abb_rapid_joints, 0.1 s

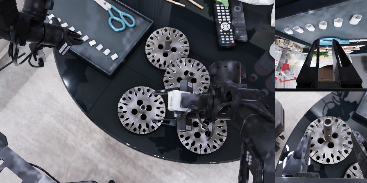R joints 30 151 -117 36 57 -90, 341 55 126, -37 80 -48, 84 51 21, 61. L joints 15 134 -38 -46 -27 -151, 399 374 60, 58 -26 -77, 41 91 1, 18. Camera 142 -25 777, 29 21 -93, 58 -82 0
T_ROB_R: MoveAbsJ [30.5,151.2,-116.7,36.0,56.6,-90.3], vmax, fine, tool0;
T_ROB_R: g_MoveTo 60.8;
T_ROB_L: MoveAbsJ [14.6,134.4,-38.4,-45.7,-27.5,-150.9], vmax, fine, tool0;
T_ROB_L: g_MoveTo 18.5;

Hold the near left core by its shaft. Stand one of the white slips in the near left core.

T_ROB_R: MoveAbsJ [30.6,150.8,-116.4,35.5,56.7,-90.3], vmax, fine, tool0;
T_ROB_R: g_MoveTo 60.0;
T_ROB_L: MoveAbsJ [14.5,134.4,-38.1,-46.4,-27.6,-150.8], vmax, fine, tool0;
T_ROB_L: g_MoveTo 18.3;
